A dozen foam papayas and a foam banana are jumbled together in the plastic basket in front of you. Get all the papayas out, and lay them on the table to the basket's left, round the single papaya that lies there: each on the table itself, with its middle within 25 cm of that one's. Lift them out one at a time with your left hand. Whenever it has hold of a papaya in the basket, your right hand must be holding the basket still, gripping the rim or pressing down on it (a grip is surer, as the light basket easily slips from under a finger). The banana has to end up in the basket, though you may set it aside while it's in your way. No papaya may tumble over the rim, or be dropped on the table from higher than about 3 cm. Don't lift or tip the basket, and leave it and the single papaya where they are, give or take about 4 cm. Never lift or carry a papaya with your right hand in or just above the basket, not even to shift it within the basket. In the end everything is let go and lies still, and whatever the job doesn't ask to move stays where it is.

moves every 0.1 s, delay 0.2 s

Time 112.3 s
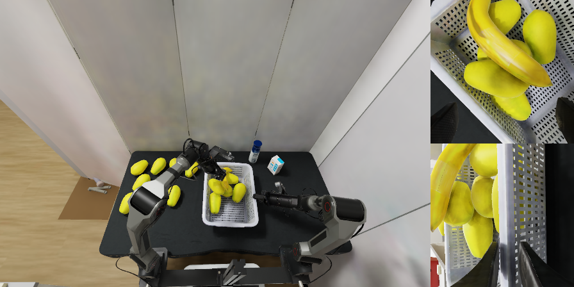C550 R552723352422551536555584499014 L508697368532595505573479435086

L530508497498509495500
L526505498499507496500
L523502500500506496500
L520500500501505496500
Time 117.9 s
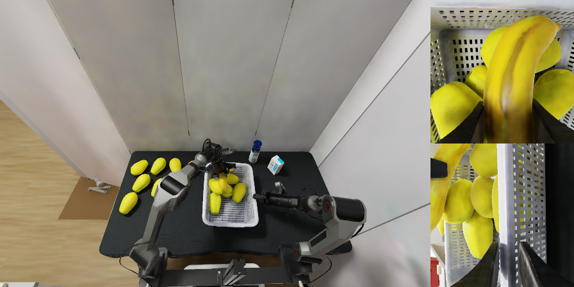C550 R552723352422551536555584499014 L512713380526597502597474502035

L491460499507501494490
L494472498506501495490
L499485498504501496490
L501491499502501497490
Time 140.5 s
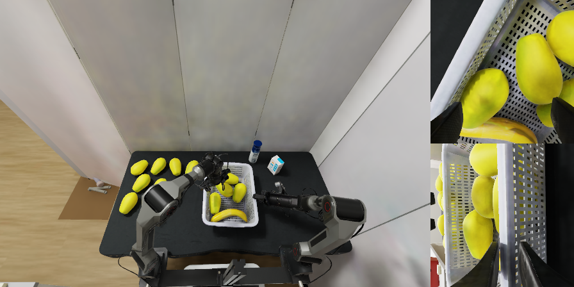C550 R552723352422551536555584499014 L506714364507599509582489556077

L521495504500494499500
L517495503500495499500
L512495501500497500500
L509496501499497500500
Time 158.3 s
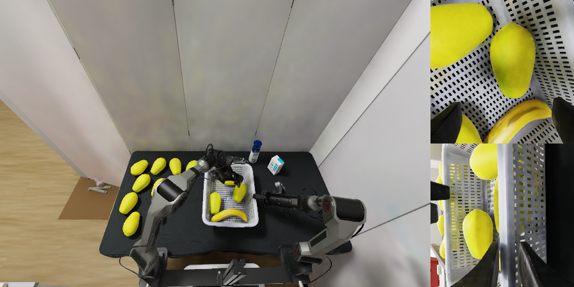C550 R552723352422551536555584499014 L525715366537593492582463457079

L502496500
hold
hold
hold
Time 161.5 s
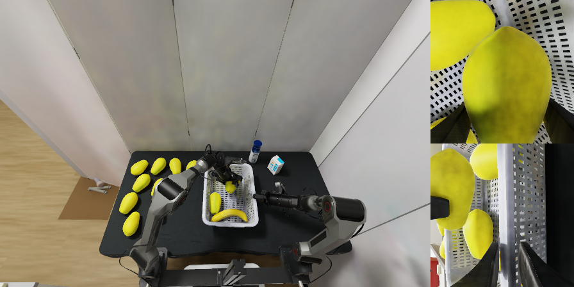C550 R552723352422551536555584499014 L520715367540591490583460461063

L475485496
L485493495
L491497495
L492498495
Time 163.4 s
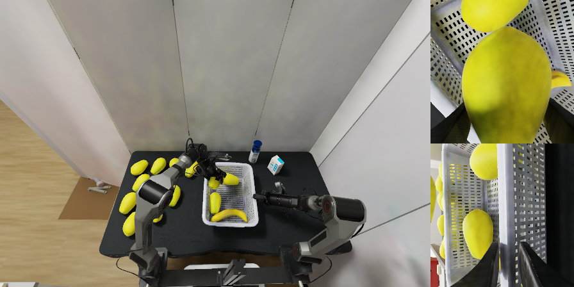C550 R552723352422551536555584499014 L498708367533594491582467453063

L459504514510507505490
L460506514510507505490
L462511514510507505490
L463515514509507505490
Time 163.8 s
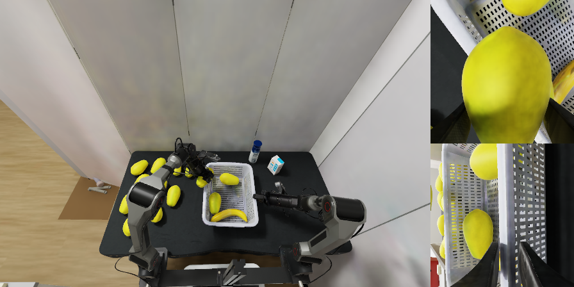C550 R552723352422551536555584499014 L484709369527596497579476444063

L470518513508506504490
L476519511507505503490
L482527510506504503490
L485534510505504503490
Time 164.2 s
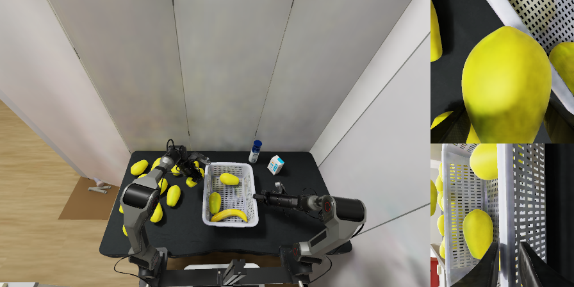C550 R552723352422551536555584499014 L474714371522597501576483438063

L486538511504504502490
L492540509503503502490
L497537508
L500531507
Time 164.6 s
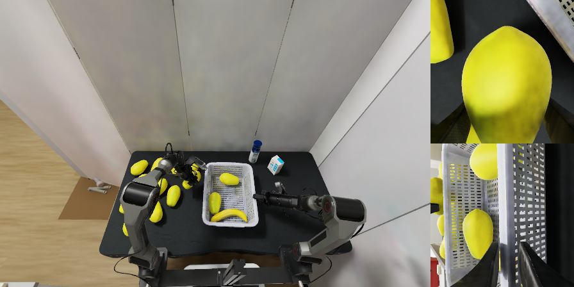C550 R552723352422551536555584499014 L469724373520598503574487433063

L502526506
L502522504
L503518504
L503514503
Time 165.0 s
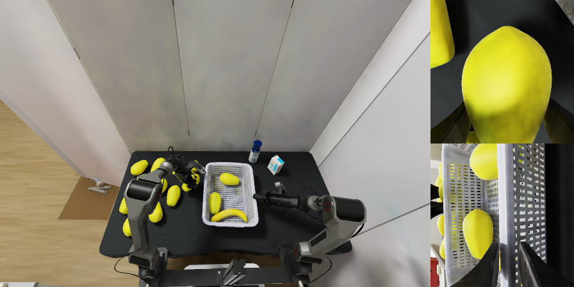C550 R552723352422551536555584499014 L469732374519598504573489433063

L503513503
L503513503
L504514503
L504515503
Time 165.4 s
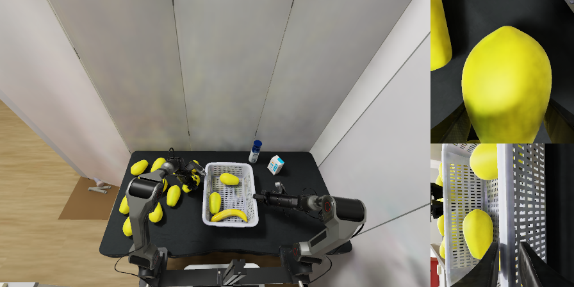C550 R552723352422551536555584499014 L469735374519598504573489432063

L503512502
L503509502
L503506502
L503505502
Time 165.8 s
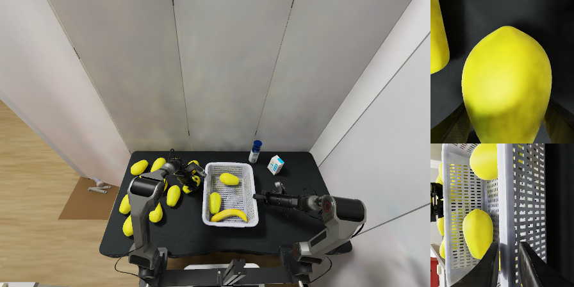C550 R552723352422551536555584499014 L469738374519598504573489433063

L503505502
L503506501
L503505501
L502503501
hold
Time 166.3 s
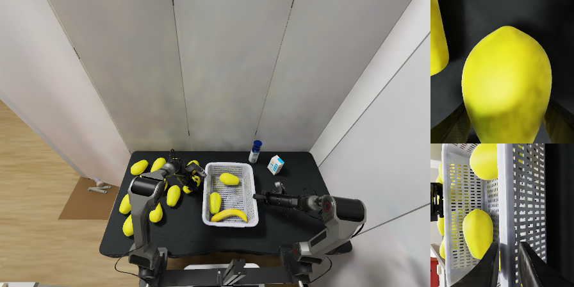C550 R552723352422551536555584499014 L469739375519598505574489433063

hold
hold
hold
L500500500500500500515
L500500500500500500515
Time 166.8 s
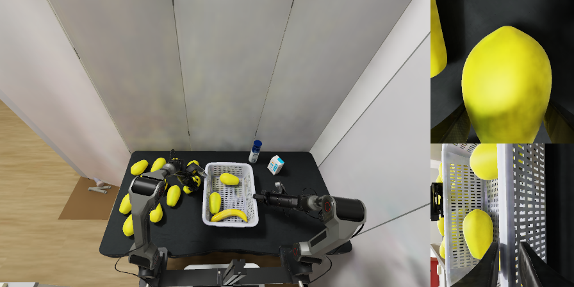C550 R552723352422551536555584499014 L470739374519598505574489433064

L499491499500500500511
L497483499
L499466497501504501500
L501451496502507503500
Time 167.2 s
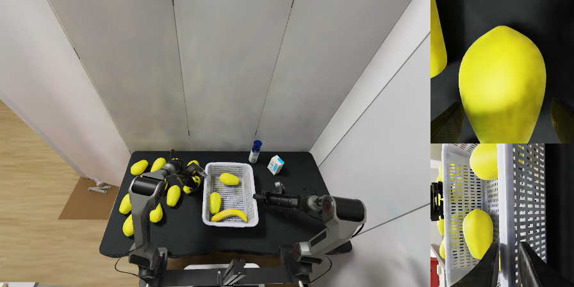C550 R552723352422551536555584499014 L470737374520598505573489433077

L511445495504513506500
L519446494506517509500
L526453492507519511500
L527458493508520512500
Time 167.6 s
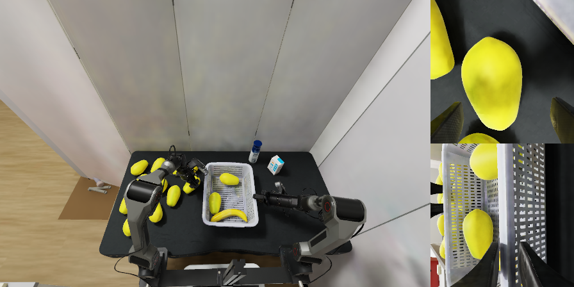C550 R552723352422551536555584499014 L474723374516598507565495424077

L528461494509519512500
L528462495510518512500
L529467495512517512500
L529472496513516512500
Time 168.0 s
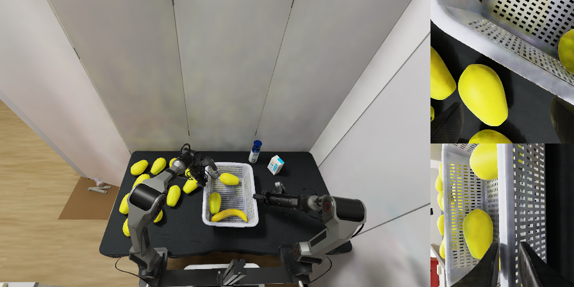C550 R552723352422551536555584499014 L487711372506599515542511410077

L529480497514516511500
L529486498514515510500
L530495499515516510500
L531501501515516509500
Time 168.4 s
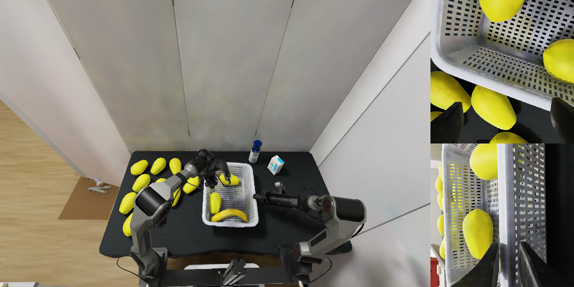C550 R552723352422551536555584499014 L497706370500597526523525406077

L533507502516517507500
L532509502515517505500
L522508503511512504500
L518507503509510503500
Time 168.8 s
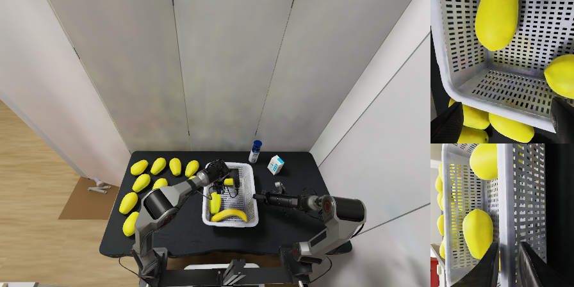C550 R552723352422551536555584499014 L509708369499591542498542409077

L516506503508508502500
L515506502508508502500
L514505502507507502500
L510503503506505502500
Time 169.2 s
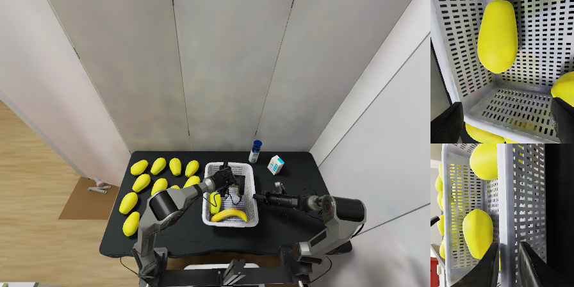C550 R552723352422551536555584499014 L515711369501588548487548413077

L507502503505504501500
L506502503504504501500
L507502502504504501500
L507503502504504501500
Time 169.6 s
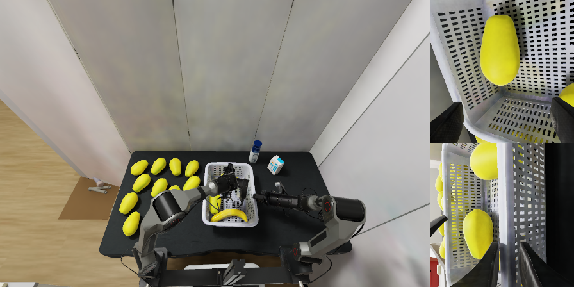C550 R552723352422551536555584499014 L518712369503586551482551416077

L507503502504504501500
L505502502503503500500
L502500503
L500499503
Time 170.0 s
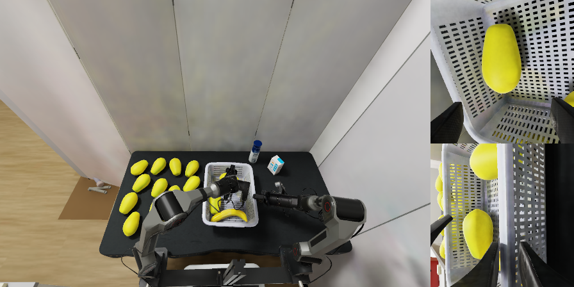C550 R552723352422551536555584499014 L520713369505585553478553418077

L499498503
L499499503
L499499503
L499499502
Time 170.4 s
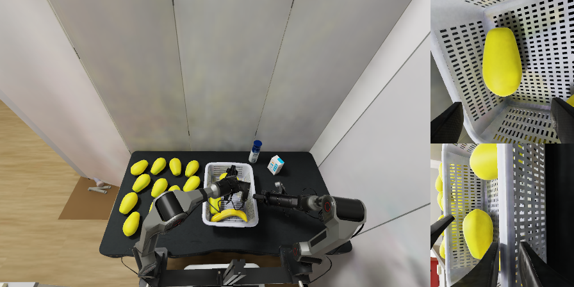C550 R552723352422551536555584499014 L521713369505584554477553419077

hold
hold
hold
hold
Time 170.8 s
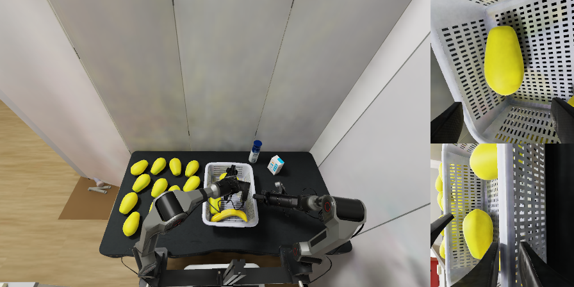C550 R552723352422551536555584499014 L520713369505584554477554419077

L500509506
L501518513501499501500
L501528520
L500534524501498500500
L501531526
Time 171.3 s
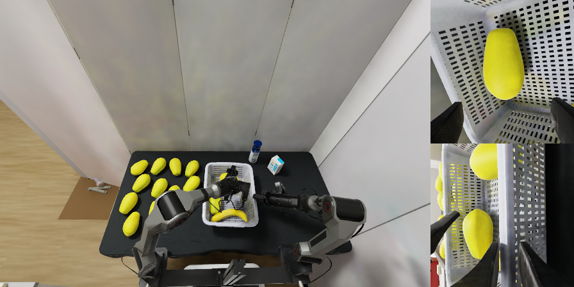C550 R552723352422551536555584499014 L521719371504584554476554419077

L504529526
L505528527
L505524524
L504520521
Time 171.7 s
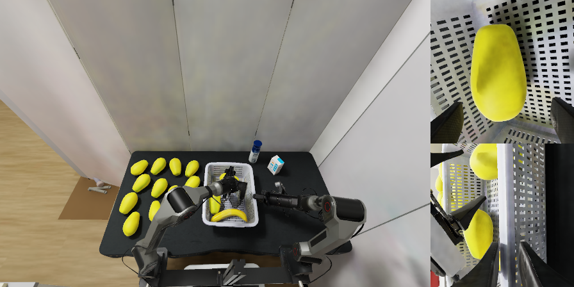C550 R552723352422551536555584499014 L520731379503584554478554419077

L503511515
L503505511
L503502506
L502499504
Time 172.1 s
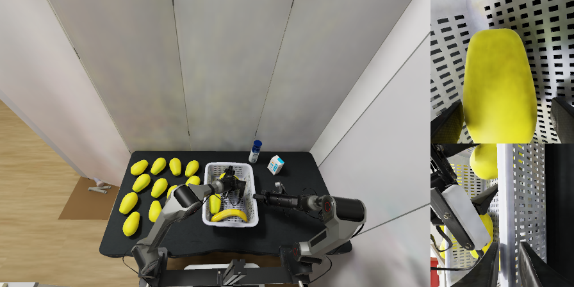C550 R552723352422551536555584499014 L520737384503584555478554419077

L502498504501499499468
L502497504501499499468
L501498503501499499481
L501497503501499499482
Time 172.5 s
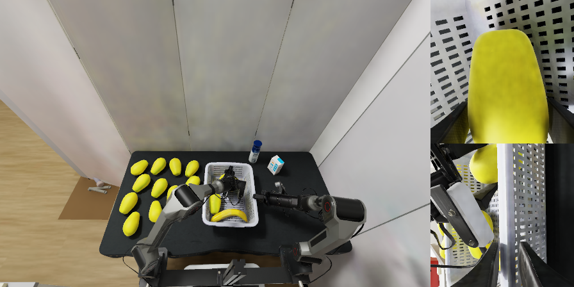C550 R552723352422551536555584499014 L521738384504584555478554419064

L501498502501499499482
L500491497
L500484492
L496469481
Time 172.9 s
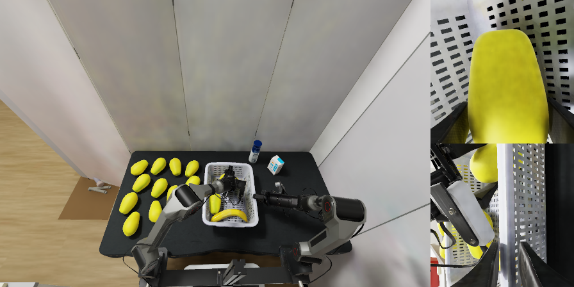C550 R552723352422551536555584499014 L521738385503583555479555419064

L492457472499500501490
L476449472
L462448475
L450453481
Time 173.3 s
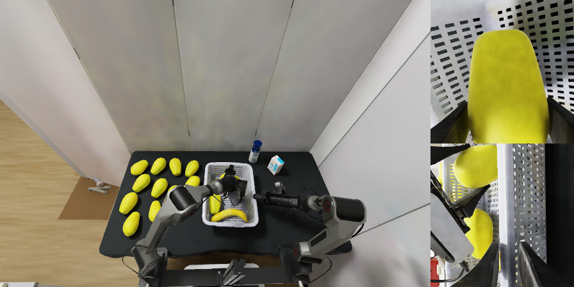C550 R552723352422551536555584499014 L520725379506583556479556420064

L445458487
L452469492
L462477493
L477488493
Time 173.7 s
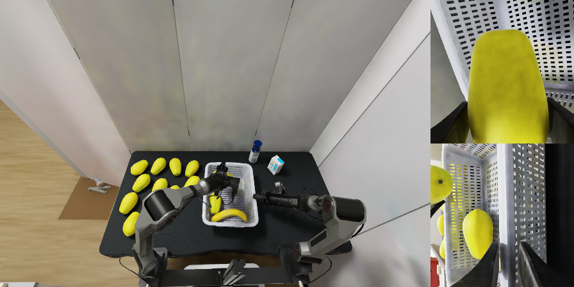C550 R552723352422551536555584499014 L504709375505583556479556420064

L488495493
L493499495
L494501495
L494501496
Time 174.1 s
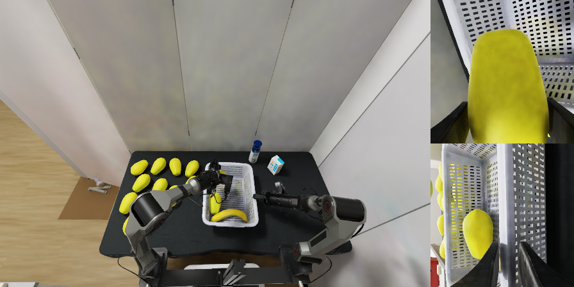C550 R552723352422551536555584499014 L501707374505583556479556420064

L495501496
L496500497
L497500498
L498500499
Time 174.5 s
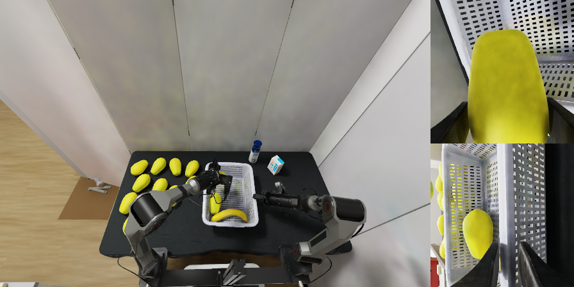C550 R552723352422551536555584499014 L500707373504583555479555419064

hold
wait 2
L492500492498499500490
L484500484496498501490
L475501475493497502490
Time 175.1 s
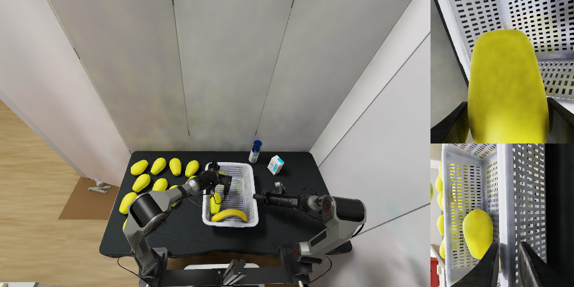C550 R552723352422551536555584499014 L499707373503583555479554419064

L471501471492496503490
L469502470491496503490
L468502470491496503490
L468502469490496503490
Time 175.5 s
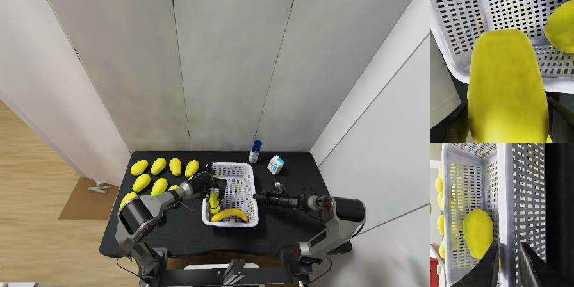C550 R552723352422551536555584499014 L489706362499588547481546413064

L469502469490495502490
L469504469490495502490
L469507469490495501490
L470508470490495501490
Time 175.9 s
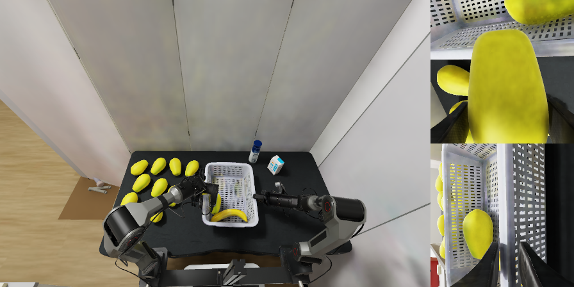C550 R552723352422551536555584499014 L478707352495593537486536408064

L471513471491496501490
L472518472491496501490
L474521473492496500490
L479522478493497500490
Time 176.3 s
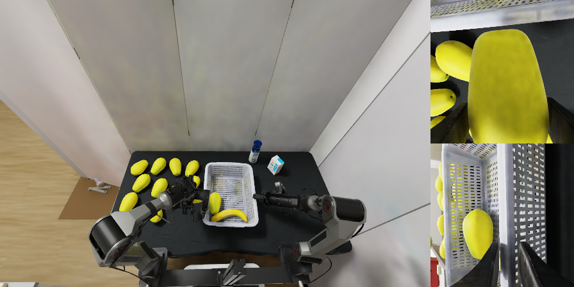C550 R552723352422551536555584499014 L470710343493596529490528405064

L483521483495497500490
L486526486496498499490
L487532487497497499490
L488533488497498499490
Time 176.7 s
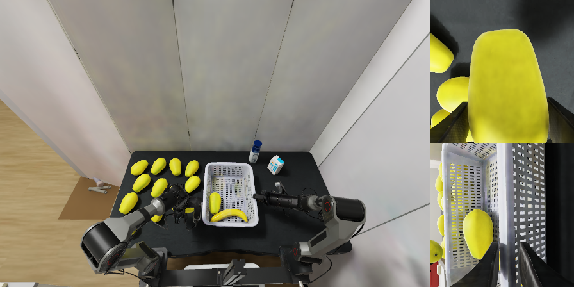C550 R552723352422551536555584499014 L461718334490598519495519402064

L492532493498498499490
L495530497
L497528500499498499490
L498524501
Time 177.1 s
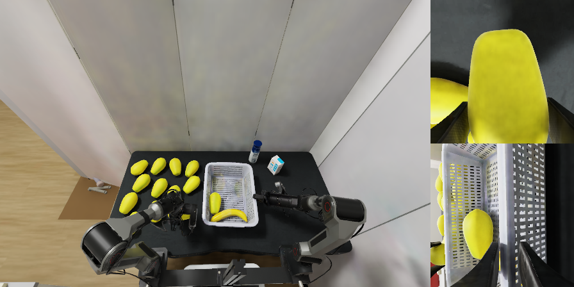C550 R552723352422551536555584499014 L458727331491598516497516401064

L498519502499499500490
L499516501
L499513501
L499512501
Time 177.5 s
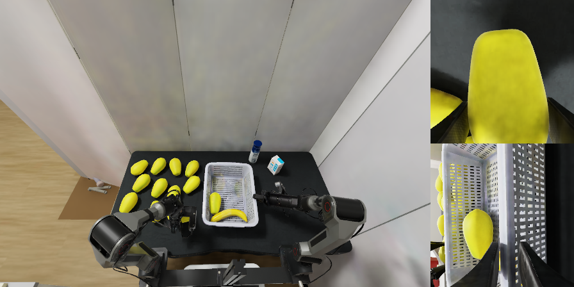C550 R552723352422551536555584499014 L457733330491599515499515401064

L500512502
L500513502
L500512502
L500509502
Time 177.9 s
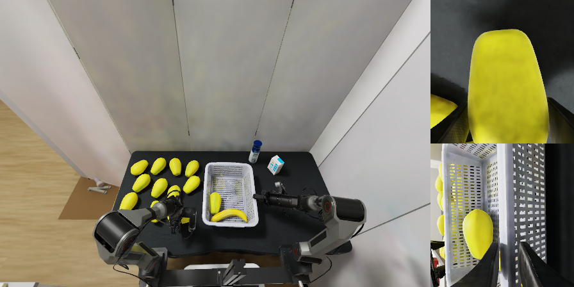C550 R552723352422551536555584499014 L457736330491598515499515401064

L500506501
L500505501
L500504501
L500504501
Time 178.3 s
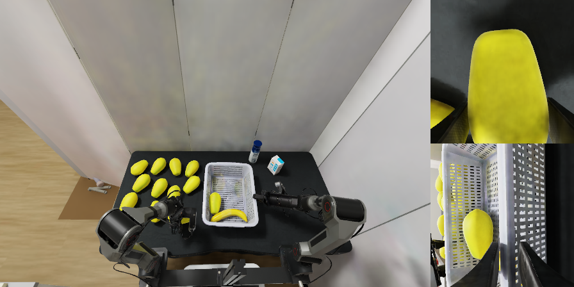C550 R552723352422551536555584499014 L457737331491598515499515401064

L500504500
L500503500
hold
hold
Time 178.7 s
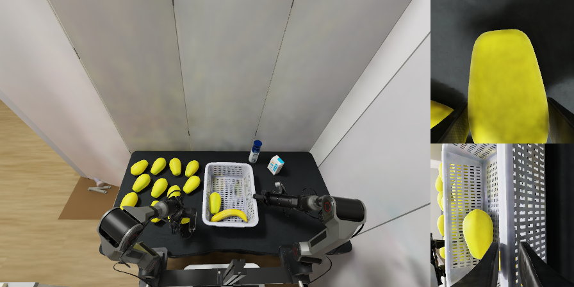C550 R552723352422551536555584499014 L457738331491598515499515401064

hold
hold
L500500500499500500515
L500500500499500500515
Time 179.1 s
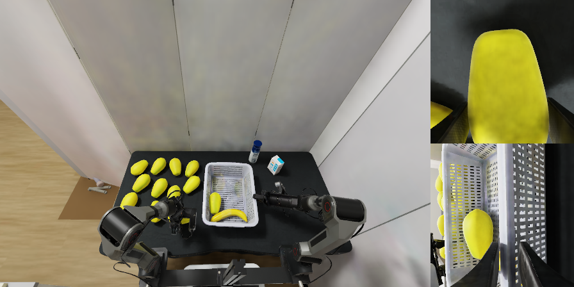C550 R552723352422551536555584499014 L457738331491598515498515401065

L501492499500500500511
L502483498
L509467497501498500500
L515454496502497500500
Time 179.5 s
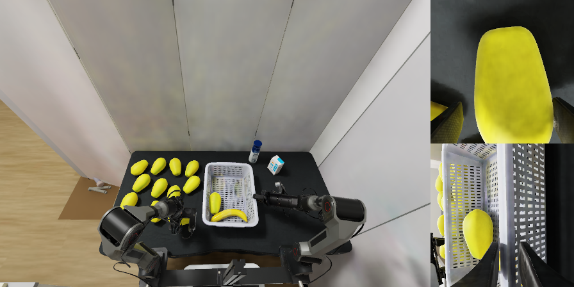C550 R552723352422551536555584499014 L457736331491598516499515401077

L528448498503491500505
L537448500505484499505
L541454503507479499500
L541460504509476499500
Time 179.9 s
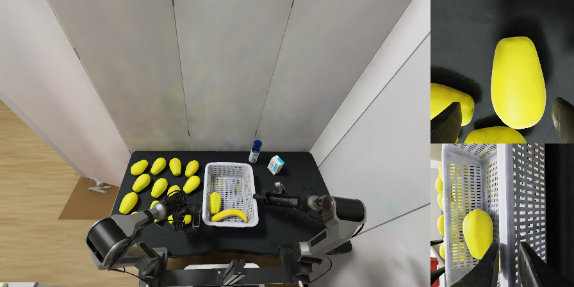C550 R552723352422551536555584499014 L467721332490598519508520402082

L537466505509476499500
L534470506509476499500
L532475506510476498500
L531479506511477498500
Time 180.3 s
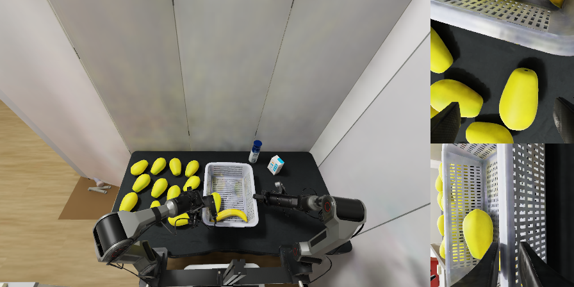C550 R552723352422551536555584499014 L481710334486595526533529410082

L531484506511477497500
L531488507512477496500
L532493507512478495500
L532496507513478494500
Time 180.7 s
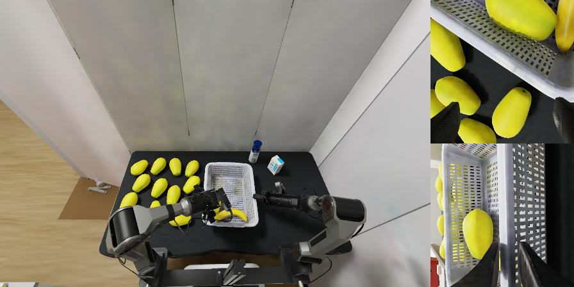C550 R552723352422551536555584499014 L492706336482592534554538425082

L532500507513479493500
L532503508514480492500
L533506508514481491500
L531506507513482490500
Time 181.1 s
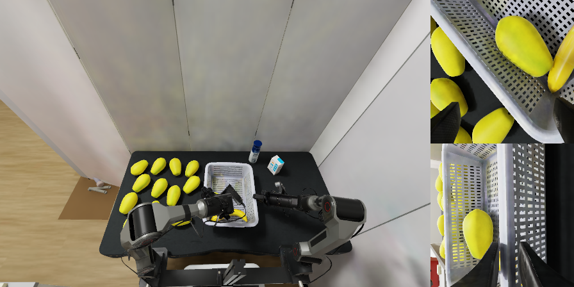C550 R552723352422551536555584499014 L503708339480588542572543445082

L523503505510487492500
L520501505509489492500
L519501505508491492500
L519501505507492492500
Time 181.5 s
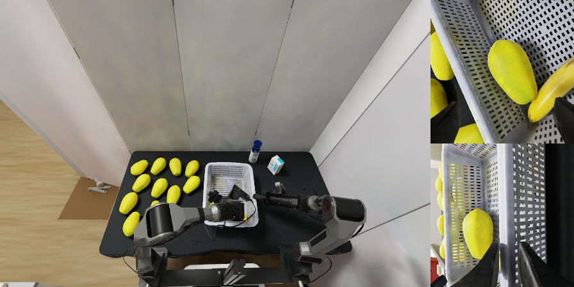C550 R552723352422551536555584499014 L510712341479585549582542462082

L517500504506494493500
L515499503505495494500
L513498502505496495500
L513498502505496495500
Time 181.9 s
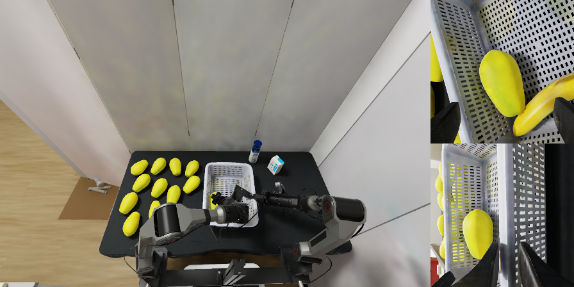C550 R552723352422551536555584499014 L514713342480583552587539471082

L513498502505496495500
L513498502504496495500
L510497502503497496500
L507496501502499497500
